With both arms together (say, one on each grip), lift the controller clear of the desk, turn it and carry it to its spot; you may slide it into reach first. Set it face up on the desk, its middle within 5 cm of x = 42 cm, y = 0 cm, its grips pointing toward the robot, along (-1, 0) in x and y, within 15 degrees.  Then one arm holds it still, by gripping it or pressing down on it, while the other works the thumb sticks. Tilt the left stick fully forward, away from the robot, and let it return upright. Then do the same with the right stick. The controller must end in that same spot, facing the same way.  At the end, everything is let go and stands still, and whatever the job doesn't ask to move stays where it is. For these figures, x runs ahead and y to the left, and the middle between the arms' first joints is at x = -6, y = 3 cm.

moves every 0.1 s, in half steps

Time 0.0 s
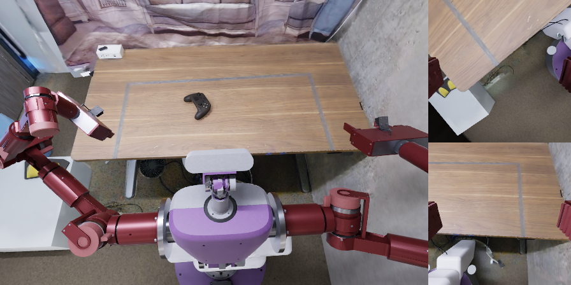C563 R615665349493562578600500509092e684670254 L398679358499595530578520440092e336670328

L505502504498502499500e502500501
R501496498 L513504517496504495500e504506505
R502496497 L529508531494512491500e508510513
L546514546492518487500e513512519
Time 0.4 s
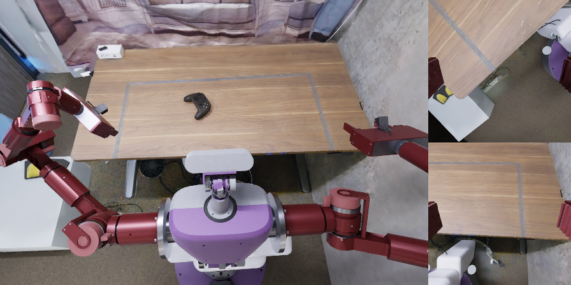C563 R615665349493562578600500509092e684670254 L403680362505596527573515434092e337671330

L558518559490522483500e517516524
L569524572488524479500e522520531
L577530585489526477500e526524536
L581538596492528477500e531528539
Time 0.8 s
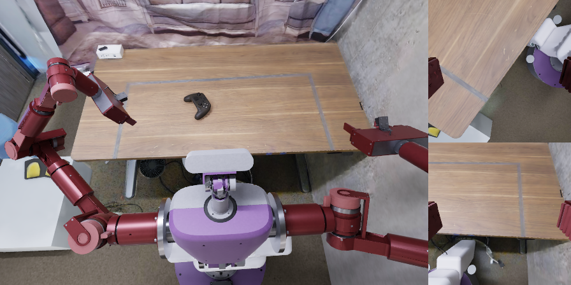C563 R615665349493562578600500509092e684670254 L419685377524596517558500419092e342675337

L584546605495528476500e534534539
L585556615497526473500e536538539
L579566623502522474500e536542539
L572578629505520476500e540546536
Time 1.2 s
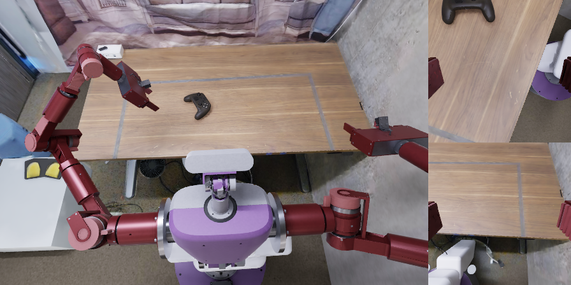C563 R615665349493562578600500509092e684670254 L438696401544589510539492408092e350683345

L566588627508518481500e541548535
L556596624512514484500e541548532
L545602619513512485500e538550525
L536606610514510491500e538550522
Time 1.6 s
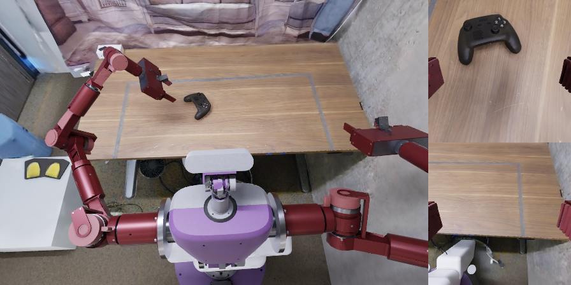C563 R615665349493562578600500509092e684670254 L450715426556582512525497403092e359692352

L527604599515506493500e538546520
L518598584515506496500e531542515
L507592572513504499500e526536512
L503578557510502500500e523530509
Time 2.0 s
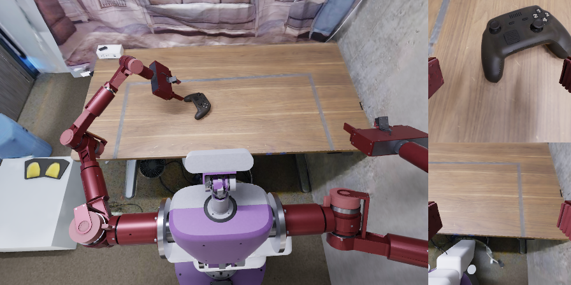C563 R615665349493562578600500509092e684670254 L456734443559579518520507402092e365699355

L500558542507502500500e516524504
L494536525e509514501
L492516511e500506500
L491506506
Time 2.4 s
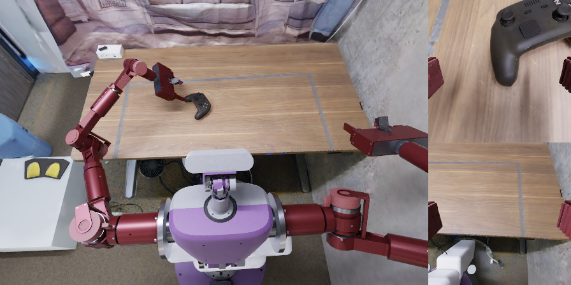C563 R615665349493562578600500509092e684670254 L457739447559578519518510402092e368702356

L489504505
L489506505
L489506505
L493502503
L496502502
hold
R499498502e498494499
R499494504498504503500e494482495
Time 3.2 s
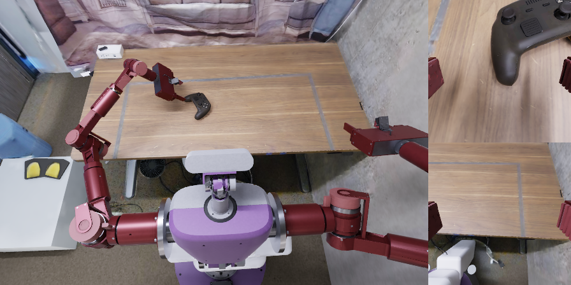C563 R615664349493562578600500509092e684669254 L456740447559578519519510402092e368702356

R501488508493508507500e489466495
R502480514489510509500e481448492
R499474522487514511500e474432491
R495468531486518512500e467416498
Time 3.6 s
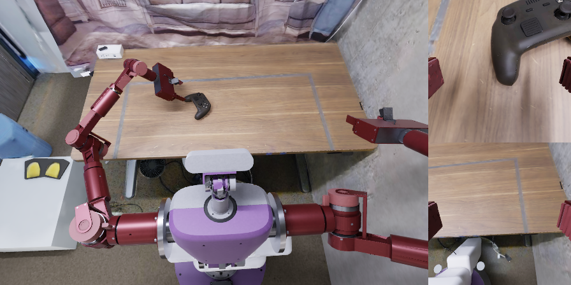C563 R615659353495567574600508499092e679658253 L456740447559578519519510402092e368702356

R489464539485518511500e458402507
R483464552483520513500e449392520
R472464566483522513500e440384536
R459468581482522512500e427378556
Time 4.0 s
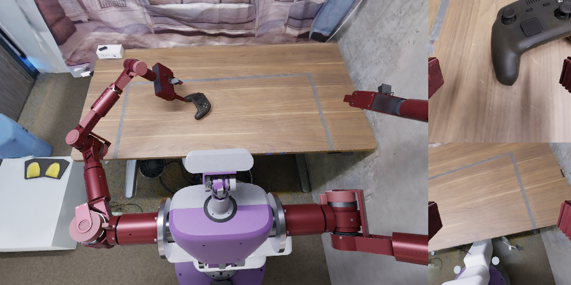C563 R611651365499575566597517483092e668636259 L456740447559578519519510402092e368702356

R442476594480522510500e417378578
R427490608480520510500e409386599
R409506619480518510500e399400620
R392524626480518510500e391416638
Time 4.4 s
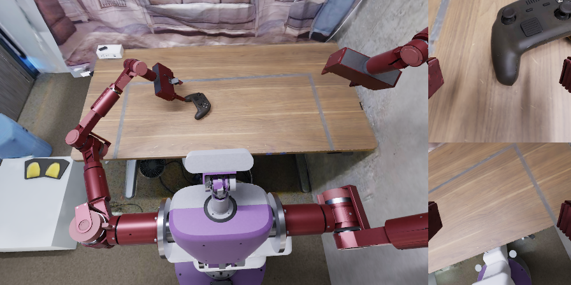C563 R595649388501584555591522466092e649614280 L456740447559578519519510402092e368702356

R374548631480516510500e383438655
R356572628480512510500e377462663
R341596622479510509500e373488670
R330618609477508511500e368514669
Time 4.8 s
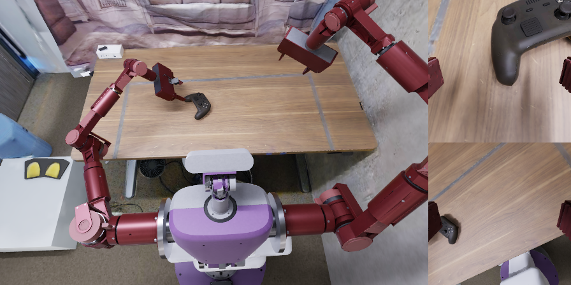C563 R564664414498590543585523454092e624607313 L456740447559578519519510402092e368702356

R321638591476508512500e370538660
R316652570475506514500e374560648
R316660547476506517500e379578634
R319664525476506517500e385590615
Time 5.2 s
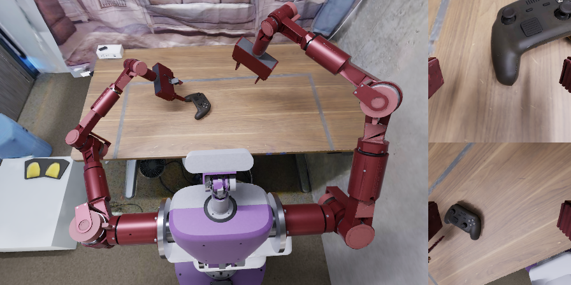C563 R527695428489596527580525445092e598619342 L456740447559578519519510402092e368702356

R327660504474504516500e391598596
R340650486474506516500e399600578
R355636472477506515500e412596560
R371618464479504512500e424588544
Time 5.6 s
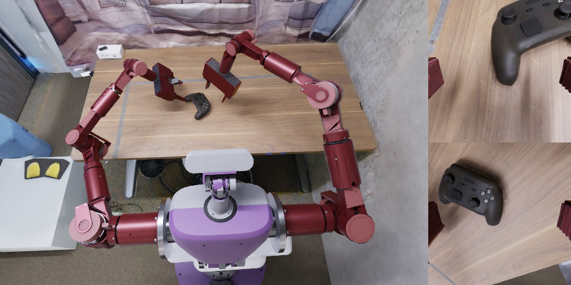C563 R495724426479597511574523437092e579638358 L456740447559578519519510402092e368702356

R389598462482504512500e433578531
R413578464486504509500e450562521
R439556471488504506500e463546513
R464532481492502504500e478528506
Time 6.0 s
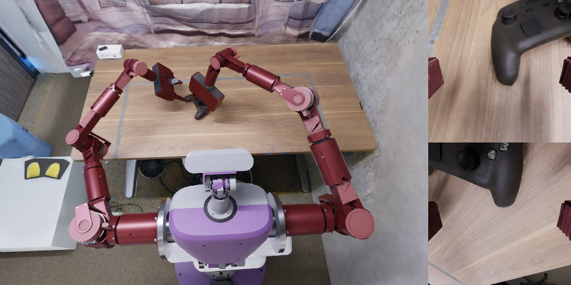C563 R479738419474596502571521433092e569650362 L456740447559578519519510402092e368702356

R486512492e492510501
R497504498
hold
hold
hold
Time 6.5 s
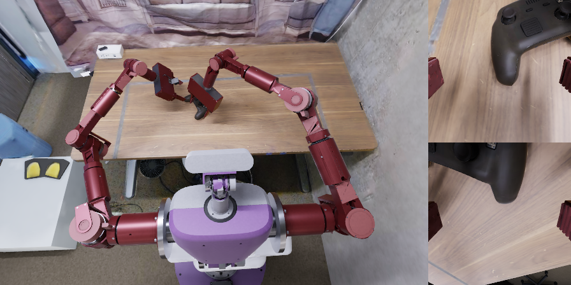C563 R478739419473596502571521433092e568651362 L456740447559578519519510402092e368702356

R497506498500500500468 L503506500502498501467
R495514496500500500468 L507514497502498501467
R496518495500500500487 L509518494502498501487
R498514496 L505512496
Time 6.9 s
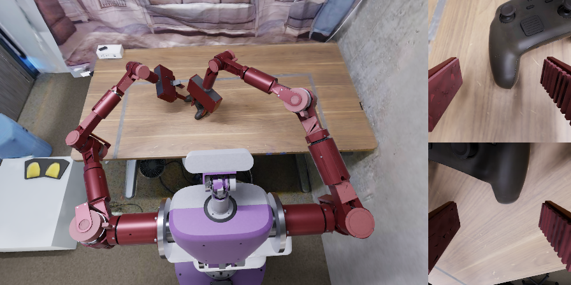C563 R477741418472596502571522432062e568652363 L458742446558578521520511403061e367704355

R498514496e509516509 L505512496
R498518496501502498500e509518511 L507514497
R495520494 L508518496500498500500
R498514496 L507512497
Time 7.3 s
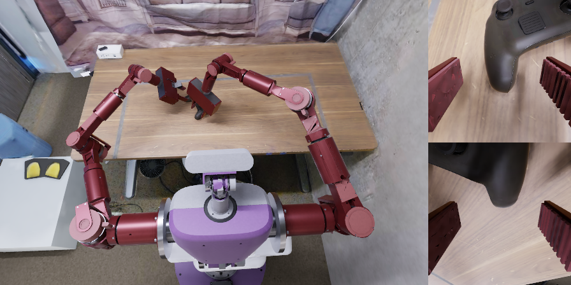C563 R476744417474596503570521432061e569655364 L459745446558578522520512403061e367705355

R497514498 L503512500
R497516500 L504516501
R496518502e505522511 L503518502
R497516500e507522510 L503516502
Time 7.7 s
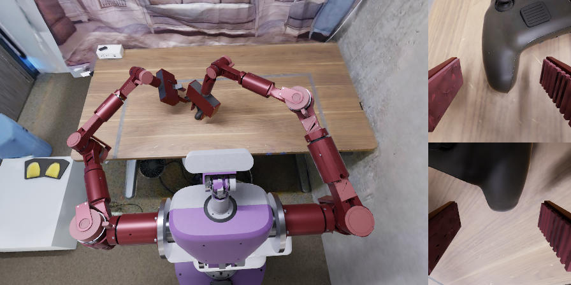C563 R475748417474596503571521432061e569657365 L459748446558578522521511403061e367706355

R496514499 L503514502
R497512500 L504512501
R499512502 L503512502
R499512502 L503510502
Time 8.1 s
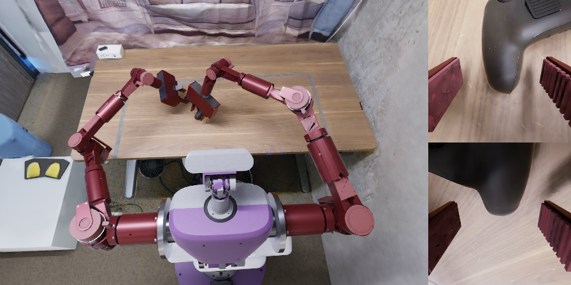C563 R475750417473596502570521432061e569660366 L460751447558578522522511403061e368707355

R497510500 L502510501
R497508500e507518507 L503508500
R500508500e509520509 L503506500
R498508499 L502506501
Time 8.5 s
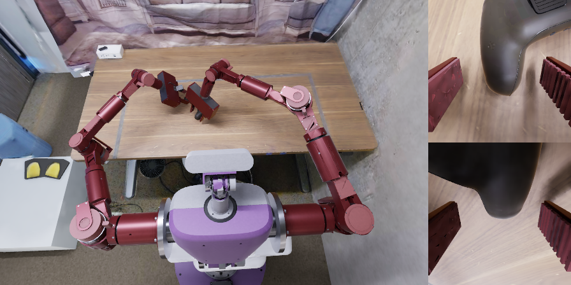C563 R474752418473596503571521432061e569662367 L460752447558578522522511403061e368708355

R499506502 L502506501
R498506499 L502506501
R498506499 L502506501
R498504499 L502504501
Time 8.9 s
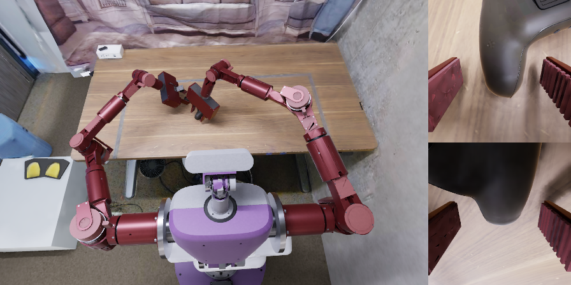C563 R475753418474596502570521432061e569663367 L460753447558578522522511403061e368709355

R499504502e507516507 L502504501
R499506502e507518507 L500504500
R497506498 L500506500
R500506500 L502506501
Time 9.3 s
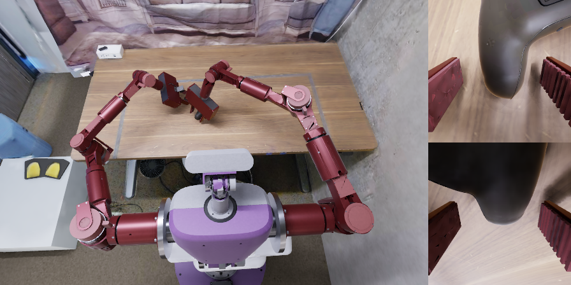C563 R474754417473596502571521432061e569666368 L460754447558578522522511403061e369709355

R500506500 L502504501
R498506499 L502504501
R498504499 L500504500
R500506500e505516506 L503506500
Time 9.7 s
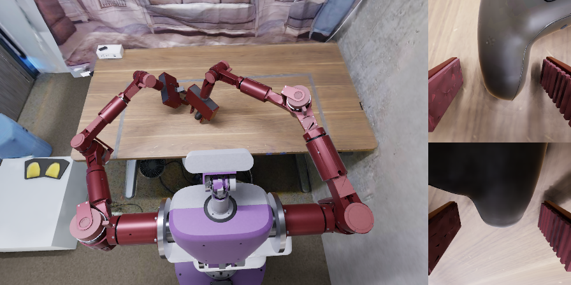C563 R474755418474596502571521432061e570666368 L461755448558578522522511403061e369709355

R499504502e508516506 L502504501
hold
hold
hold
hold
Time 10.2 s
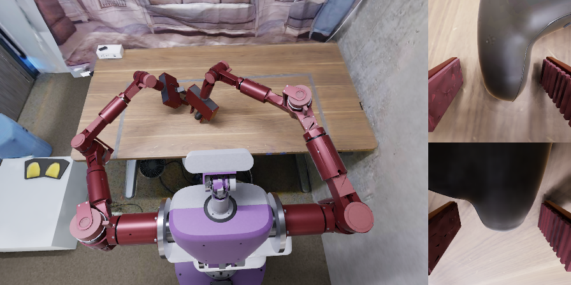C563 R474755418474596503571521432061e570668369 L461756448558578522522511403061e369710355

R501500498499500502493 L504500498498500499493
R504502498499500502493 L506498495498500499493
R503502500500500500460 L505498496498500499460
R500500500500500500460 L500500500500500500460
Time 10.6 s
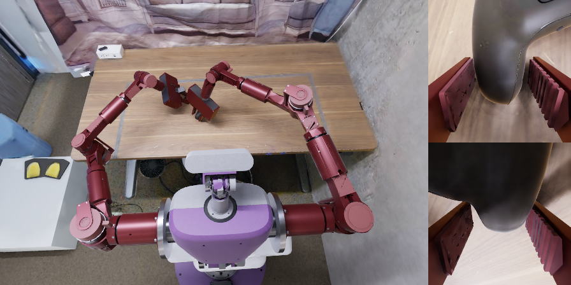C563 R474755418473596503570522432041e571668369 L462755447559578521521511403041e369710355

R500500500500500500460 L500502500500500500460
R500500500500500500460 L500500500500500500460
R501500498499500502460 L500500500500500500460
R500494500 L500496500
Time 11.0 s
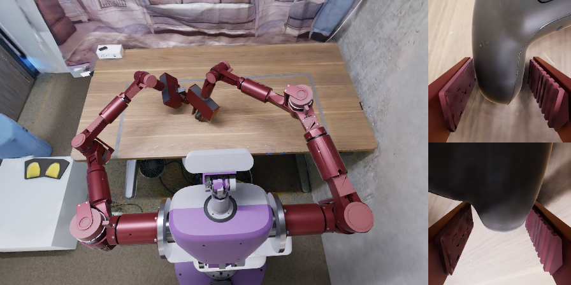C563 R474755418473596502570522432041e571668369 L462755447559578521521511403041e369710355

R500490500 L500490500
R502480497501500498490 L501480498501498498490
R504474495501498498490 L501474496502496497490
R509466491501494498490e513490499 L504466488502492497490
